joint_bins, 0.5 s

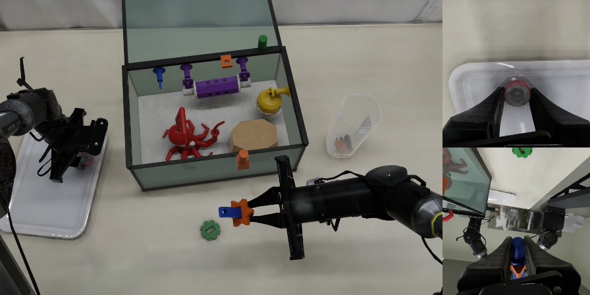R joints 19 83 -29 87 58 35, 174 -38 190, -1 91 -42, -98 -8 -17, 14. L joints 6 120 -68 -5 44 109, 353 322 20, -1 -4 -100, -98 19 1, 33. Camera 3 4 852, 40 1 -92, -2 -100 -1

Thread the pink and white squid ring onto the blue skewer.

128 128 128 128 128 128 0 128 119 124 129 141 126 0
